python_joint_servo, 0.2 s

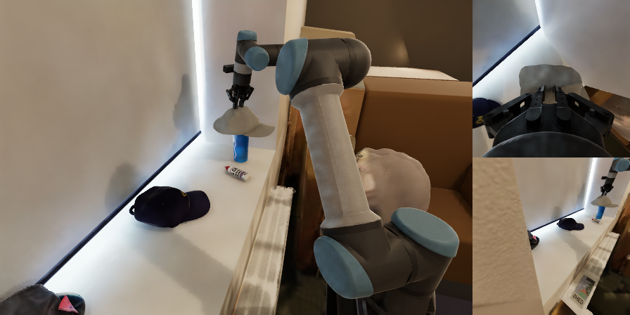R joints -239 -49 53 -105 -86 -18, 553 -619 269, 16 -13 -98, -64 -77 0, 20. Camera 247 492 620, 24 -85 -47, -96 -27 0
arm.servo_j([-4.165, -0.852, 0.924, -1.833, -1.506, -0.320])
arm.gripper.move(0.020)

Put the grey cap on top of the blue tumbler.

arm.servo_j([-4.164, -0.856, 0.924, -1.834, -1.506, -0.319])
arm.gripper.move(0.000)
